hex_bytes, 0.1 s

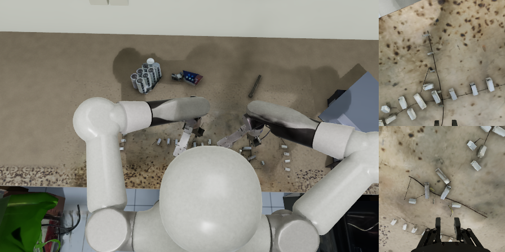R 260 1101 367, 12 99 2, -44 3 90, 23. L 25 1148 408, 1 100 0, -94 1 35, 21. Camera 1220, 1 93 36, 100 -1 0

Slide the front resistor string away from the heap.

7FB7F67FD7E67F7762A817F77F17FE7F17F880CAE2
